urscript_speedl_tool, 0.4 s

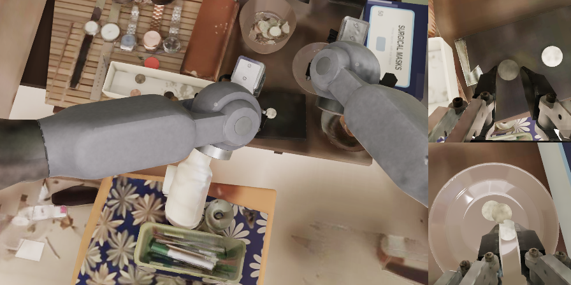R 229 934 435, 12 91 41, 96 0 -29, 17. L 64 918 352, 16 91 39, 93 0 -38, 25. Camera 950, 0 95 30, 100 0 0

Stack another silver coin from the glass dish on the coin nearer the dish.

speedl(in_tool([0.011, -0.001, -0.011, 0.00, -0.01, -0.01]), a=5) # right
rq_move(237) # right
speedl(in_tool([0.023, -0.013, -0.054, 0.00, 0.00, 0.00]), a=5) # left
rq_move(180) # left
